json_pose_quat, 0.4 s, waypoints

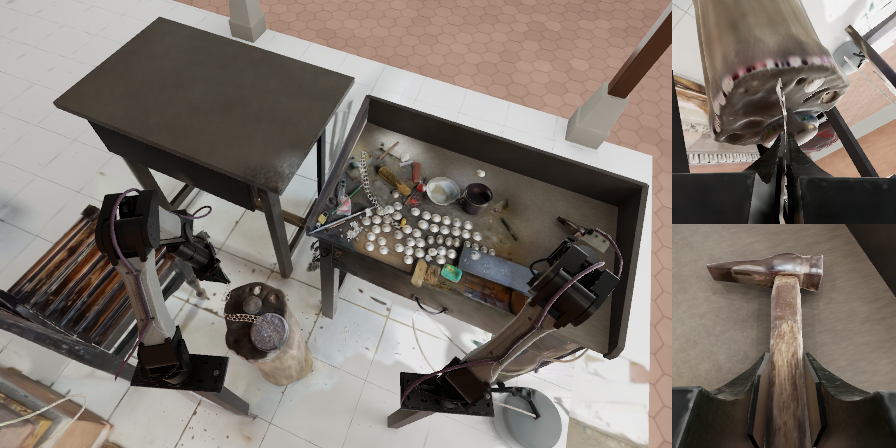R 394 -680 30, 76 -59 -27, -61 -79 -1, 26. L 281 293 -92, 4 -44 -90, 56 -73 39, 1. Camera -147 -41 969, 52 2 -85, 8 -100 3
{"right": {"position": [0.394, -0.680, 0.030], "rotation": [0.194, 0.753, -0.261, 0.572], "gripper": 0.026}, "left": {"position": [0.281, 0.293, -0.092], "rotation": [0.223, 0.930, 0.289, -0.047], "gripper": 0.001}}

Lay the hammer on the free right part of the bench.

{"right": {"position": [0.392, -0.694, 0.019], "rotation": [0.210, 0.748, -0.269, 0.568], "gripper": 0.000}, "left": {"position": [0.279, 0.287, -0.102], "rotation": [0.234, 0.927, 0.290, -0.055], "gripper": 0.000}}
